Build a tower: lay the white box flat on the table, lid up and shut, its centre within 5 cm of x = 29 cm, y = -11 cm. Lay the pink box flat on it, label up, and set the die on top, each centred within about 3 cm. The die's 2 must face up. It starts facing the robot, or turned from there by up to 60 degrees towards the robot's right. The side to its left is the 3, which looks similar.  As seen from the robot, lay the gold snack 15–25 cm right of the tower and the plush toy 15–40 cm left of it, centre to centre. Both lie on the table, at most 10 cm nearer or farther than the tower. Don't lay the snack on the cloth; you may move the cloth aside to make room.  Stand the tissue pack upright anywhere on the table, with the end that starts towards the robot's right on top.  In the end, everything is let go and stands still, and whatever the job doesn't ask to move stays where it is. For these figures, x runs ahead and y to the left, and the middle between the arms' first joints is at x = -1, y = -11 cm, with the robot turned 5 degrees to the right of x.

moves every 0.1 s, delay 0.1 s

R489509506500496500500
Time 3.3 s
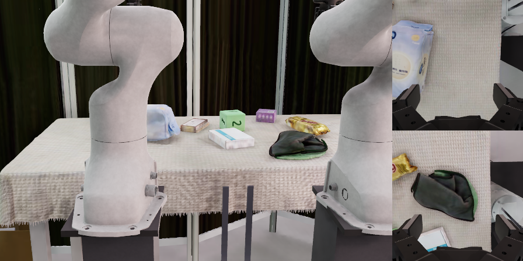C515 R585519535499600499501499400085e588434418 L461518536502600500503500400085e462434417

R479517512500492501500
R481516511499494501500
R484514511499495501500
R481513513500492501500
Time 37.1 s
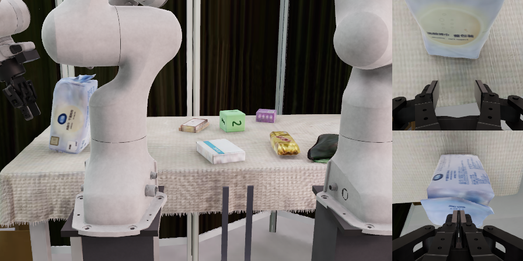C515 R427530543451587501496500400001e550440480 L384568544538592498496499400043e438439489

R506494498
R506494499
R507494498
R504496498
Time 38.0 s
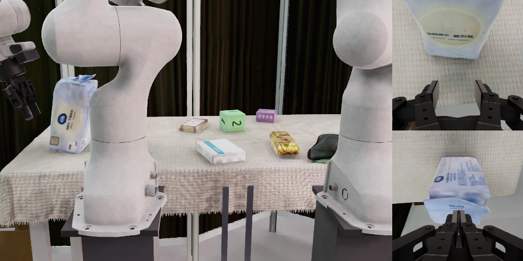C515 R430528542451587501496499400001e552438479 L384568544538592498496499400043e438438489

R521513517503490496540
R525516523502490496540
R522515522502489496540
R519514518503488496540
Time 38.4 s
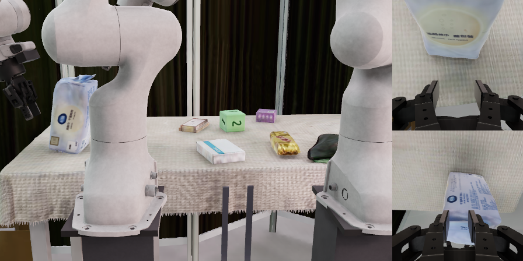C515 R438532548455589499507502400024e553438481 L384568544538592498496499400043e438438489

R522515520503489496540
R514509514502494497540
R513509513501493497533
R516512515503490496524
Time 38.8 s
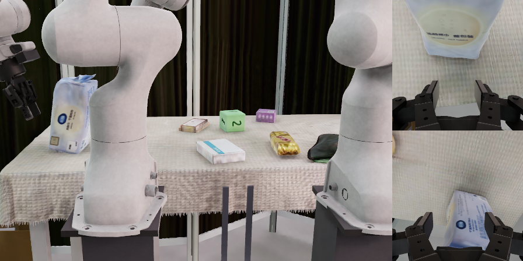C515 R446538556461592495524505403066e554440486 L384568544538592498496499400043e438438489

R525517524503489495515
R516511516502493497505
R511508511501493498500
R516511514503490497500
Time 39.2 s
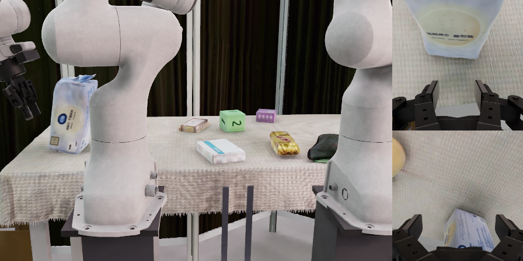C515 R454543562466594494537507407085e554441489 L384568544538592498496499400043e438438489

R526518524503489495500
R516511517502494497500
R511508513501493497500
R516510515503489496500
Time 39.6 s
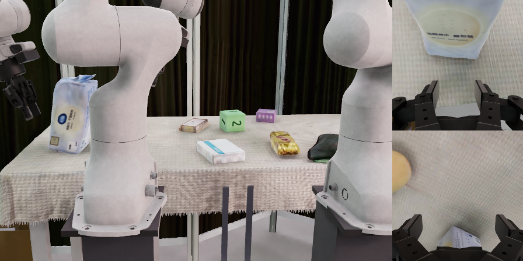C515 R462548569472596493549508413085e554444493 L384568544538592498496499400043e438438489

R526517524503489495500
R516512516502494497500
R512509512502493497500
R515510515503490496500
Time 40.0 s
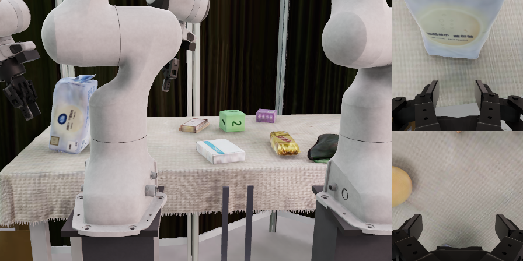C515 R470553576478597493561508421085e555446497 L384568544538592498496499400043e438438489

R526517524503489495500
R516512517501493497500
R512509513502494497500
R516510515503490496500
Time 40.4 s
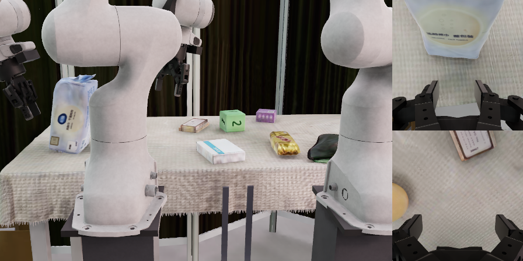C515 R477558582484598493571507430085e555449501 L384568544538592498496499400043e438438489

R526517523503489495500
R516512517501493497500
R512508514502493497500
R516510515503490496500
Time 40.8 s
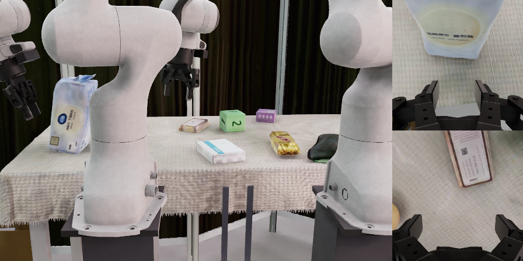C515 R485563589489599494580505440085e555452505 L384568544538592498496499400043e438438489

R524516521503490495500
R516513517502494497500
R509507512502495498500
R508504509502494498500
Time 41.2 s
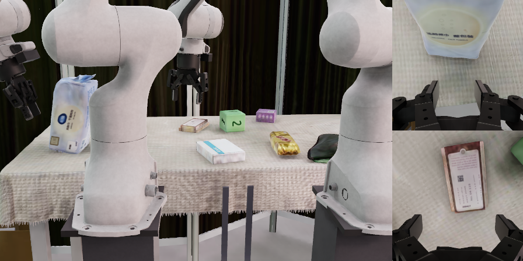C515 R493568595495600497587503451085e555455508 L384568544538592498496499400043e438438489

R512507512502494498500
R510508511502496498500
R506506508501497498500
R504504506501497499500
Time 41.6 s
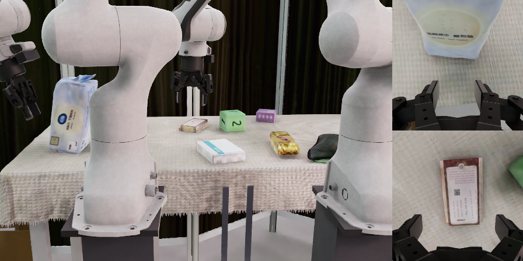C515 R497571599498600498590501457085e555456509 L384568544538592498496499400043e438438489

R505503506501497499500
R506503506
R505504506501498499500
R504504506501497499500
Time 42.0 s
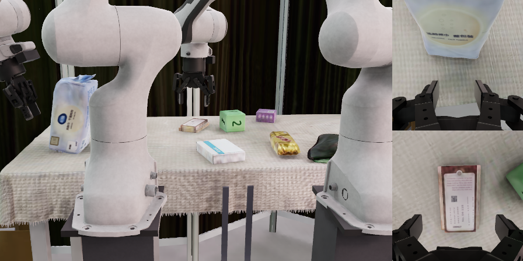C515 R499572601499600499592501461085e556457510 L384568544538592498496499400043e438438489

R502502504
R500501502
hold
hold
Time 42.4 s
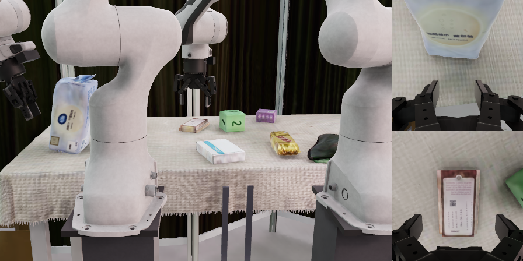C515 R499573602500600499593500463085e555458511 L384568544538592498496499400043e438438489

hold
R500512501
R499524501501501499500
R499535501
R499535501
R500527502
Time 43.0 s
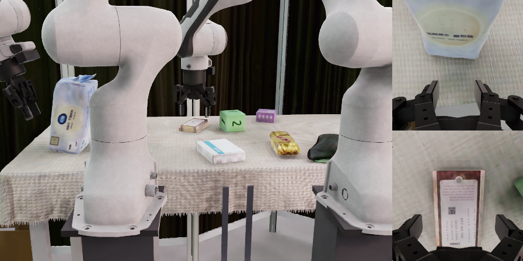C515 R499582601500600500593500462085e554461513 L384568544538592498496499400043e438438489

R500521503
R500510502500500500460
R500502501500500500460
R500497501500500500460
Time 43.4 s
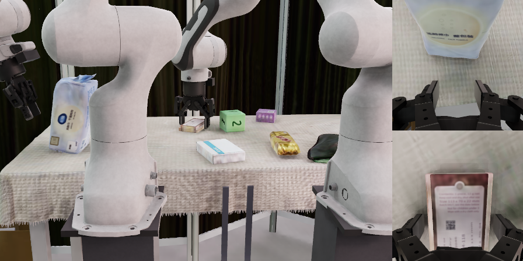C515 R499591602500600500593500462075e552467516 L384568544538592498496499400043e438438489

R500498500500500500460
R500500500500500500460
R500500500500500500460
R500499500500500500460
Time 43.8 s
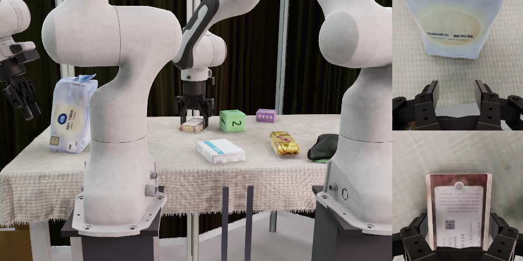C515 R499591602500600500593500462068e552466516 L384568544538592498496499400043e438438489

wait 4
R500477500
R500455500
R501462499
R501489498
